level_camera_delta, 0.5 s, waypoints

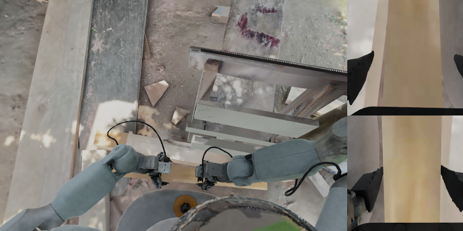R 110 1041 109, -40 91 4, 10 0 99, 68. L -15 1030 123, 53 85 -5, -11 1 -99, 92. Camera 1233, 0 93 36, 100 0 0

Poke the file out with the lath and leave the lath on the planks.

R500500500500500500459 L508511499499499500461
